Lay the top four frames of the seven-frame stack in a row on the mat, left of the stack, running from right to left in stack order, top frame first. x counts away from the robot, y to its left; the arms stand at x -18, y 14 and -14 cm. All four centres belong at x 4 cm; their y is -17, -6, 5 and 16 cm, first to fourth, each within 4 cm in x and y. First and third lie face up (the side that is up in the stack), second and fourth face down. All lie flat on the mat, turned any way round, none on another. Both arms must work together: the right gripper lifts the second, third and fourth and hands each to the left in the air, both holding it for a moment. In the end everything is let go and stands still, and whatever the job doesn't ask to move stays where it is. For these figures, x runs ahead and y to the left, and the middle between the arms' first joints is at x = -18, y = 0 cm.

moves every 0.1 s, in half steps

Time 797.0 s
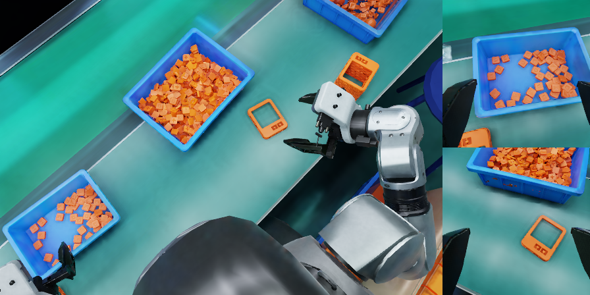C573 R534651308425559530538502592082e571636253 L424655252463561570588498548082e475648206

R511506512502514499500
R520512523503526497500
R546524551508558494500
R566530573511580491500e468520482
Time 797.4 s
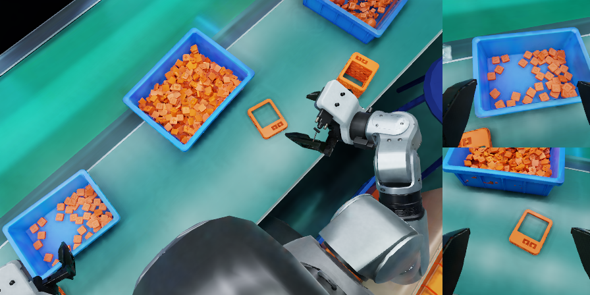C573 R538655312434559546557500582082e568638252 L424655252463561570588498548082e475648206

R583538587514600487500e450530492
R592540591513606485500
R592542585501608490500
R596542578490608493500
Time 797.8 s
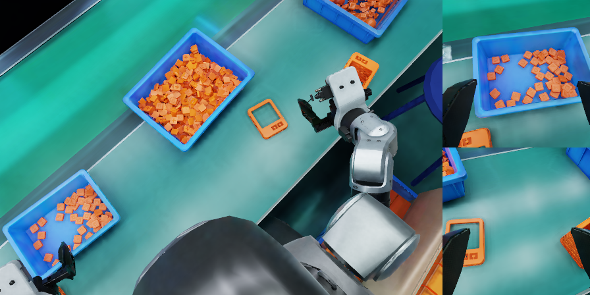C573 R550661329477558578594493533082e556643256 L424655252463561570588498548082e475648206

R602542565472608502500
R603544553460606509500
R600540544456602514500
R592544535453598518500
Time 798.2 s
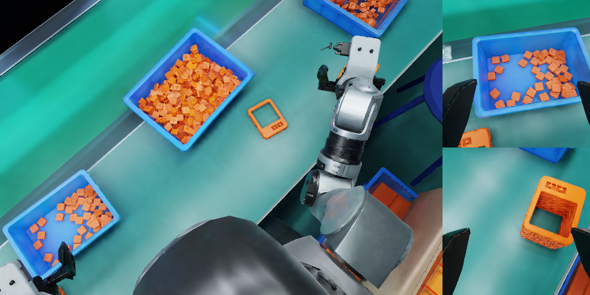C573 R564666342518573566596501473082e545641277 L424655252463561570588498548082e475648206

R569538520463574514500
R549532510470552510500
R524520503483524501500
R510502507494508498500
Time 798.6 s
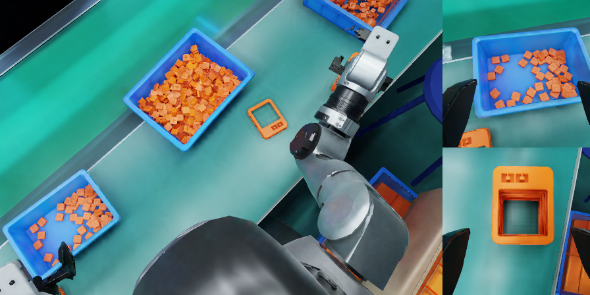C573 R571671344530584546584500445082e540633290 L424655252463561570588498548082e475648206

R500494506
R499486512
R499484512
R499484512
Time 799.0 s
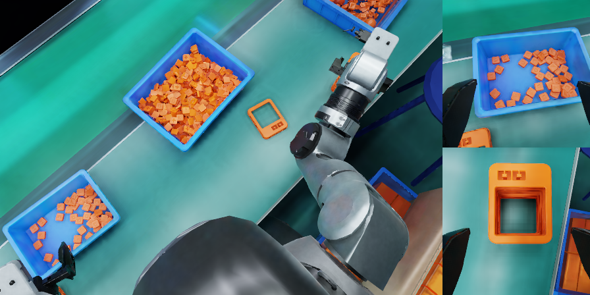C573 R572671344530584545583499445082e540632290 L424655252463561570588498548082e475648206

R497488510
R498490508
R499494504
R499496504
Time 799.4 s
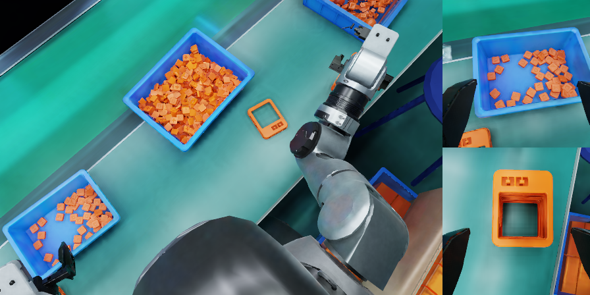C573 R572670345531583546584499446082e540632290 L424655252463561570588498548082e475648206

hold
hold
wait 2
R501508498
R502516499
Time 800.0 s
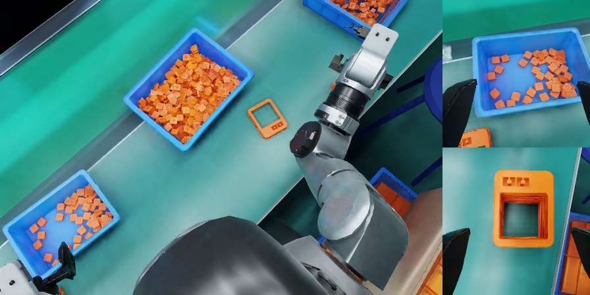C573 R571670345531583546584499446082e540632290 L424655252463561570588498548082e475648206

R504530499500502500500
R506544495
R504542495499504502500
R503534497
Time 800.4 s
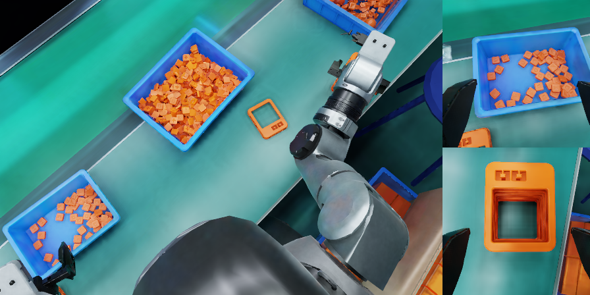C573 R573676344532583545583498445082e540633289 L424655252463561570588498548082e475648206

R501522498
R499516498
R499510498
R499508498
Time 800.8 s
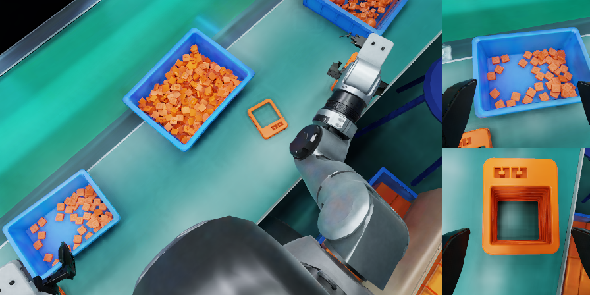C573 R573678345532583546583498444082e540633289 L424655252463561570588498548082e475648206

R499506498
R501504498
R501502498500500500471
R501502498500500500471
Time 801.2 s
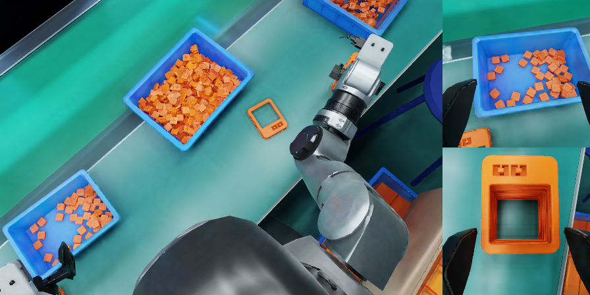C573 R573678344532583545583499444067e540633289 L424655252463561570588498548082e475648206

R501502498500500500483
R500500500500500500491
R500500500500500500491
R500500500500500500491
R500488500
R500478500
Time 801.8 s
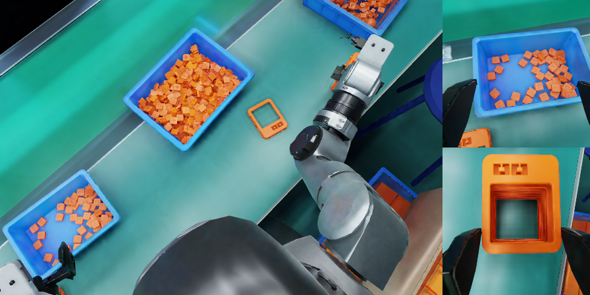C573 R573678344532583545583499444063e541634288 L424655252463561570588498548082e475648206

R486464492500484500490
R475452486501468498490
R451460469501436496490
R424474455500412500490
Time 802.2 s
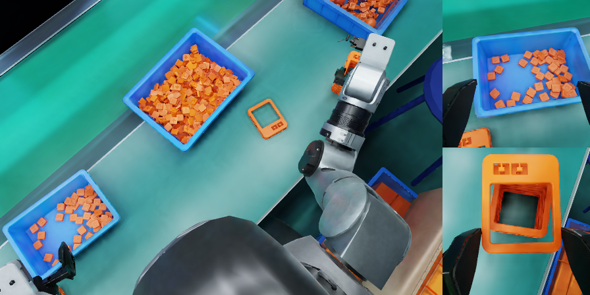C573 R570672339523583551593497464063e546637283 L424655252463561570588498548082e475648206

R392492441499392502490
R372496440502384507490
R357510425500386508490
R353514420502388507490e537504421
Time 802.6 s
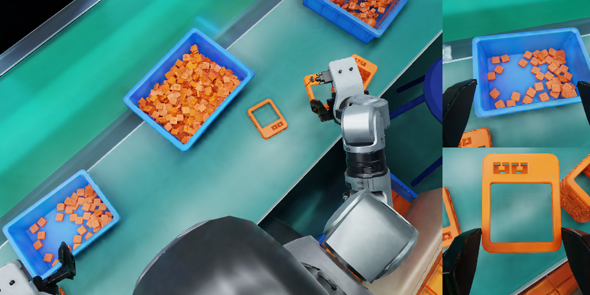C573 R552673325485584552595498530063e561641267 L424655252463561570588498548082e475648206

R349520410502392507490e524502432
R358522407505394504490
R367524407506398502490
R365530405504400501490
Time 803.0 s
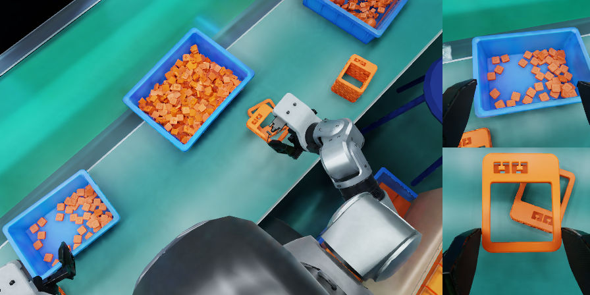C573 R528678309454582533559500581063e564640258 L424655252463561570588498548082e475648206

R387542417502422501490
R411554433502444499490
R450558458501474498490
R473552478502490499490
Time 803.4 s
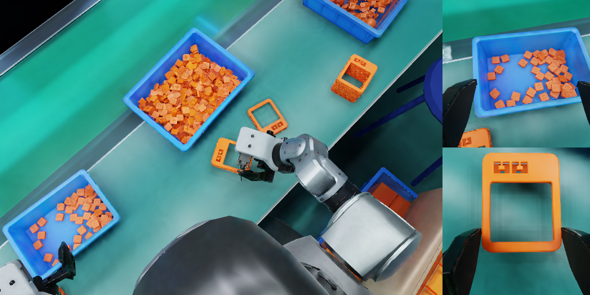C573 R514686298445582516530501596063e563641257 L424655252463561570588498548082e475648206

R495536494
R501522502
R506510508501502498519
R507504506501502498519
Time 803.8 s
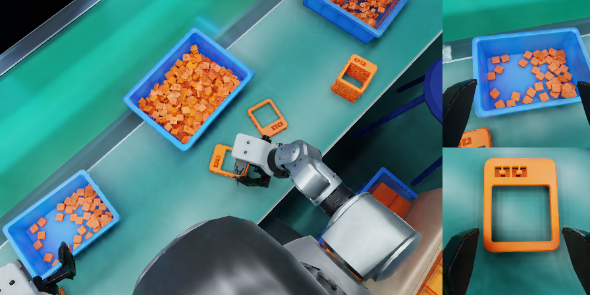C573 R513690297445582516529500596073e562641257 L424655252463561570588498548082e475648206

R507502506501504498514
R508502507
R508502507
R508500507
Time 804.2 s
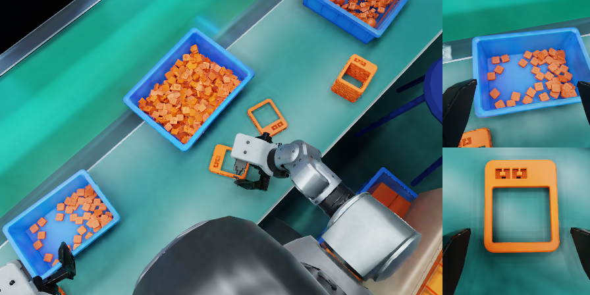C573 R513690297445582516529500596081e562642257 L424655252463561570588498548082e475648206

R508500507
R507500504
R503500503
hold
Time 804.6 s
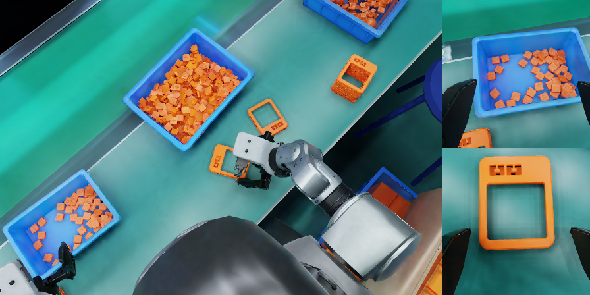C573 R514690297446582517530500595081e562642257 L424655252463561570588498548082e475648206

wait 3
R500488500
R500474500
R517454513502512501500
R536442527500526500500
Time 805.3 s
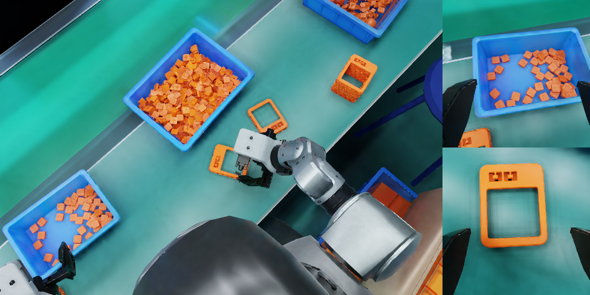C573 R515685299446582520534500594081e562641256 L424655252463561570588498548082e475648206

R575444557500556500500
R606450581500580500500
R632460597500598500500
R641464603500604500500
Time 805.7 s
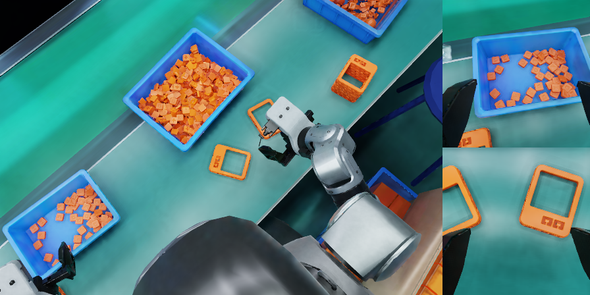C573 R531676312461582542572499569081e561642258 L424655252463561570588498548082e475648206

R643468602500608500500
R649474597496610499500
R651486590495616496500
R649496583494618498500
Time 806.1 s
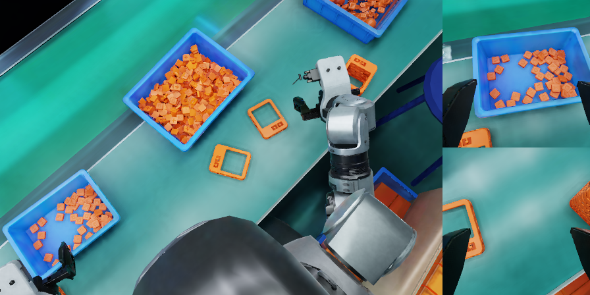C573 R551671331492581558599501512081e552642271 L424655252463561570588498548082e475648206

R638510569494618498500
R633514564492614498500
R604516543493588496500
R579514529493562496500
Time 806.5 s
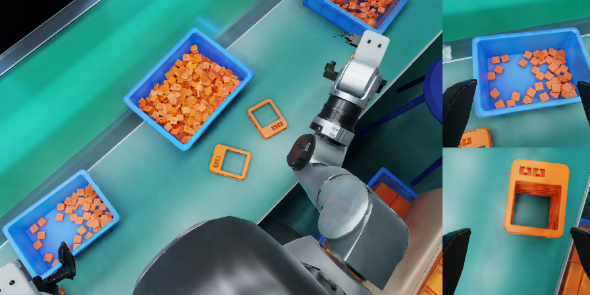C573 R569673343526583549588501452081e539635287 L424655252463561570588498548082e475648206

R542512512495530496500
R518498511501512496500
R502496509
R498488514
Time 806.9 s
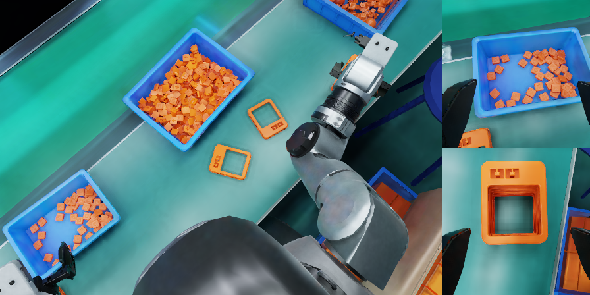C573 R573675343532584544582499443081e539633290 L424655252463561570588498548082e475648206

R498486514
R496486515
R494488513
R495492509
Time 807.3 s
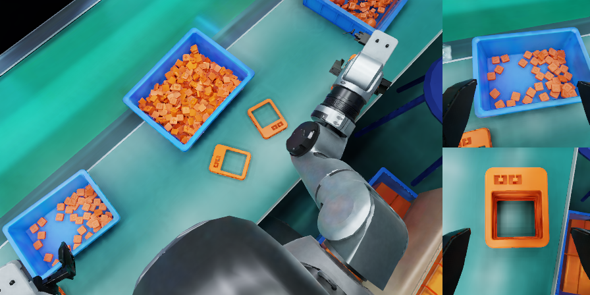C573 R573674344532583545582499443081e539632290 L424655252463561570588498548082e475648206

R498496506
hold
hold
hold
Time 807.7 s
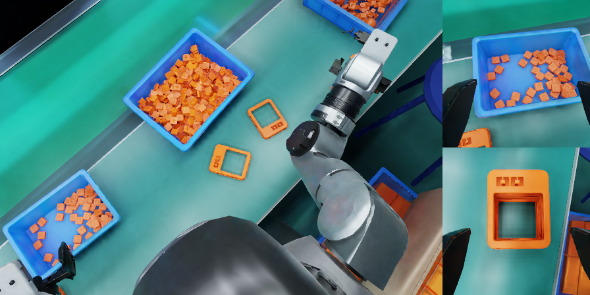C573 R573674344532583546583499444081e538632290 L424655252463561570588498548082e475648206

hold
R500510500
R500522500
R498536499
R497546497
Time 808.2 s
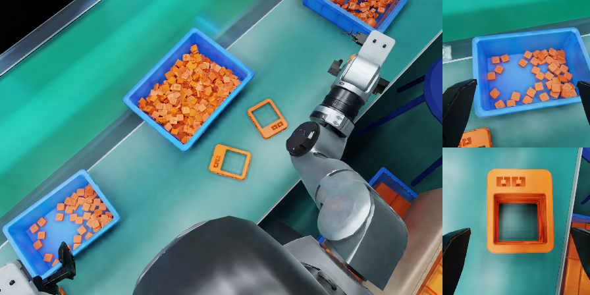C573 R573676345533582546583498444081e538632290 L424655252463561570588498548082e475648206

R497538497
R499524498
R499514496
R500510494
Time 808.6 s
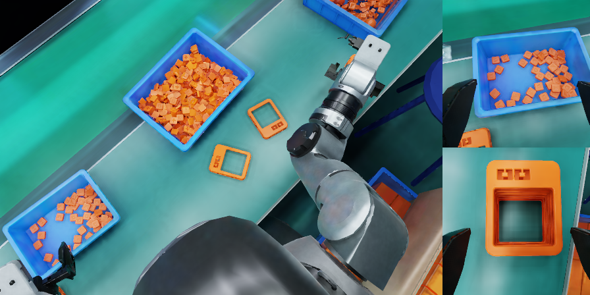C573 R572680345533582546583499444081e539633290 L424655252463561570588498548082e475648206

R502506494
R500508494
R500508494498500501472
R499506496498500501472
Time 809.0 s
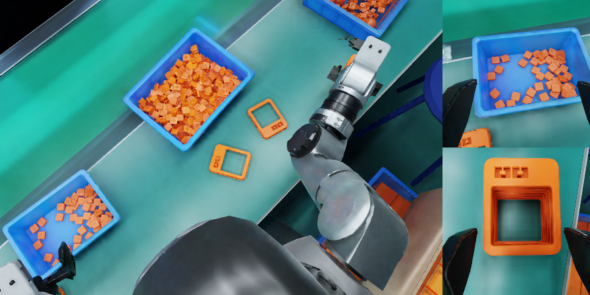C573 R572680345533583546583498444067e539633289 L424655252463561570588498548082e475648206

R499504498498500501483
R499502498499500502491
R499502498499500502491
R501500498499500502491
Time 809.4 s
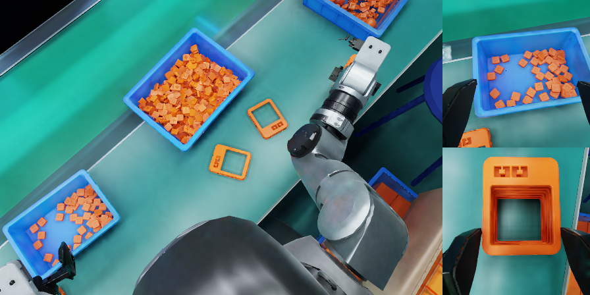C573 R572680345532583546583499444063e539633289 L424655252463561570588498548082e475648206

hold
hold
hold
hold
R501492498 L507496506503508490500
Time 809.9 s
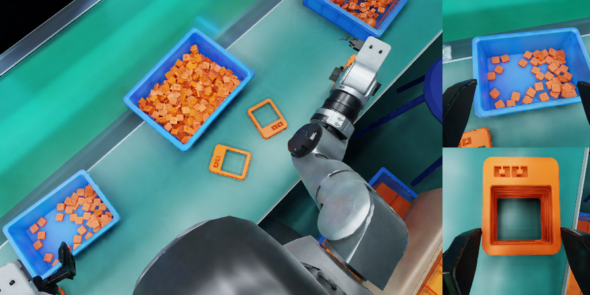C573 R572680345532583545583499444063e539633289 L424655252464561570588498548082e474648205

R500482500 L511494512504516480500
R485462496505492504490 L526486524510534457500
R468446495512482510490 L538480534513546439500
R432440482524460524490 L549474539517558422500
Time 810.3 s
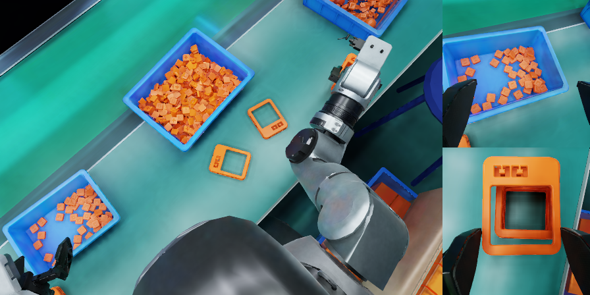C573 R569675342524584550586506449063e539635286 L428652256494563577593474528082e464642204

R398444472531444538490 L556474543519562414500
R361450464539426551490 L561472543520566410500
R341444468547418560490 L560468545522566409500
R335448460549416562490 L562466553528552412500
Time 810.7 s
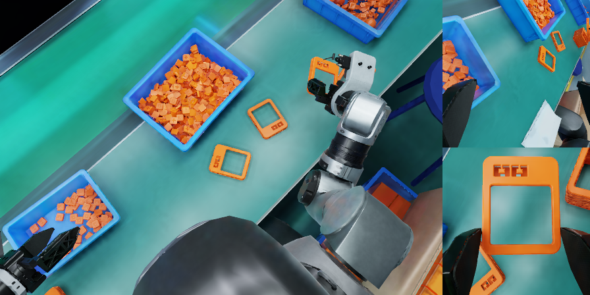C573 R549669333477572565592538490063e545643273 L438647264552543573571431490082e451630206

R337444459549416562490 L563470564533534416500
R343442452541420560490 L572480588543502423500
R349444448533422558490 L571482606548476429500
R354446437516428553490 L572476617552458436500
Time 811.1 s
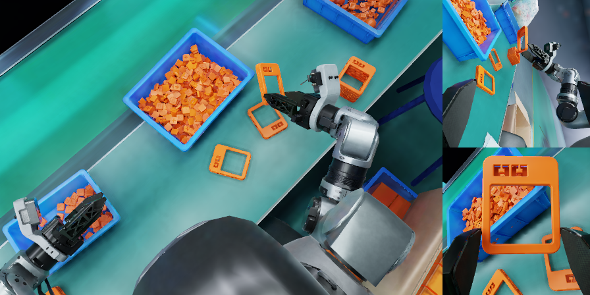C573 R524661324428542555566564539063e546646264 L453647278564499577533410471082e452632214

R359450428501432546490 L557460619552450444500
R363450420488436542490 L531462592541456460500
R364450417483436539490 L510468565531466474500
R364450415481436538490 L493480531515480490500
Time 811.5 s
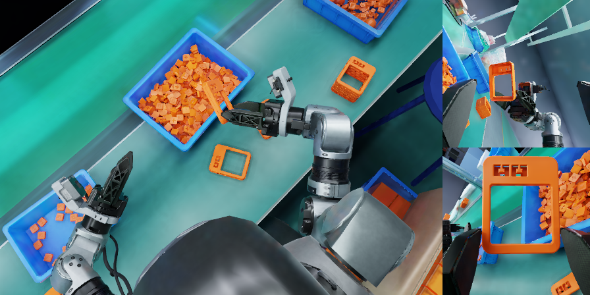C573 R501653312405523520530579553063e543645266 L460643293542469585519411458082e465642219

R367452413481436538490 L494488513508490494500
R374454418479438536490 L491490502504496499500
R379456421479440536490e461488534 L495488503
R408466438484454527490e471488529 L495488503
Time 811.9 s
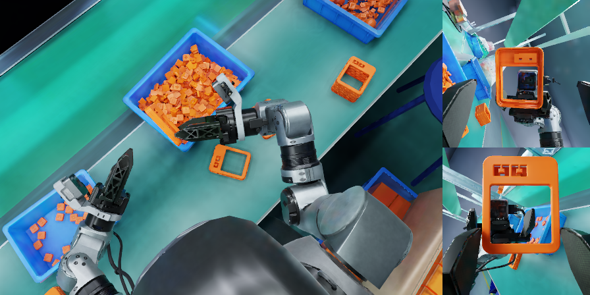C573 R481646299402504483495588547063e536644271 L460643294540468586520412458082e467643220

R434474456489468522490 L495488503
R465482477494484515490 L497488503
R483486493499494510490 L498490501
R494488498500498506490 L498496501
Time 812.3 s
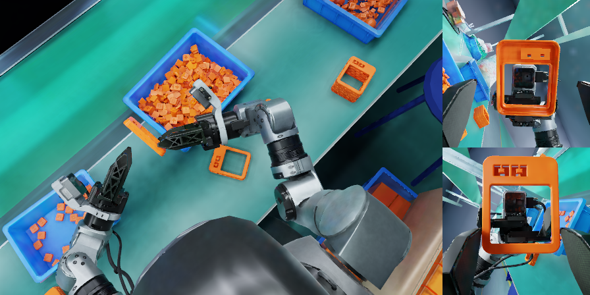C573 R475645295404498473486590542063e534643273 L459642294539466586520412457082e467643220

R494488500502500507490 L500496500
R496488501502500507490
R495488503502500507490
R496490501
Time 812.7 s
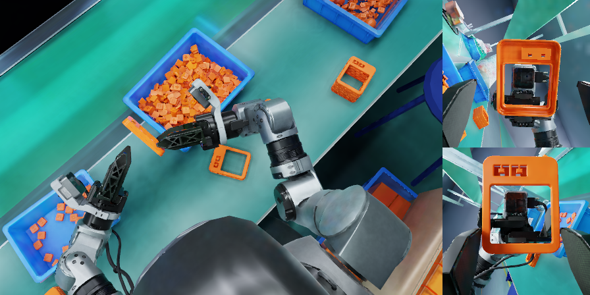C573 R475644295404496472484589543063e534643273 L459642294539466585520412456082e466643220

R498494501
hold
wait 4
L506498508
L514494517501502502500
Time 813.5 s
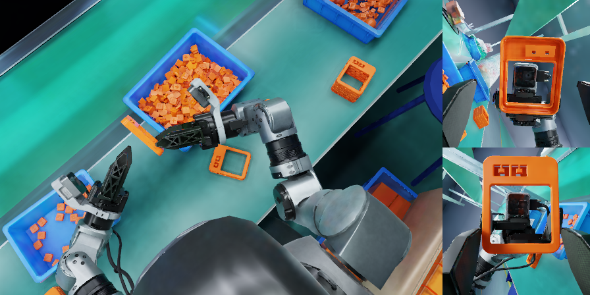C573 R474643295404496472483589543063e534643274 L460642294539466585519412456082e467643221

L523486528
L529480536502504507500
L528482533501504504500
L521488527
